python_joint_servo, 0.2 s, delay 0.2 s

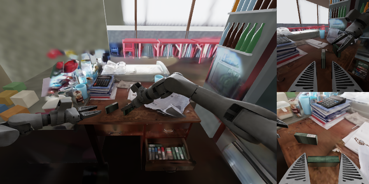R joints 6 -30 -59 -94 66 -58 -7, 648 82 51, 47 53 -71, 75 -66 0, 107. L joints -32 81 129 -84 -79 -33 -37, 585 278 69, 62 -72 -31, -75 -66 0, 49. Base. Camera 43 25 551, 84 -2 -54, -1 -100 1
right.servo_j([0.103, -0.527, -1.022, -1.640, 1.147, -1.009, -0.114])
right.gripper.move(0.107)
left.servo_j([-0.560, 1.417, 2.251, -1.472, -1.373, -0.580, -0.646])
left.gripper.move(0.049)
base.move(0.000, 0.000, 0.000)

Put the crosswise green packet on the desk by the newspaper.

right.servo_j([0.107, -0.529, -1.026, -1.639, 1.145, -1.010, -0.101])
right.gripper.move(0.120)
left.gripper.move(0.050)
